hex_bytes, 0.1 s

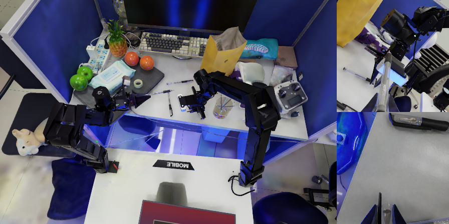R 124 854 472, -33 94 -4, -24 -4 97, 14. L -80 716 460, 97 0 25, 20 -59 -78, 8. Camera 894, 1 88 47, 100 -1 0

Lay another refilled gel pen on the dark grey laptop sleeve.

7F88018208078047FEFFF8027FC7FD8008018A0FFF
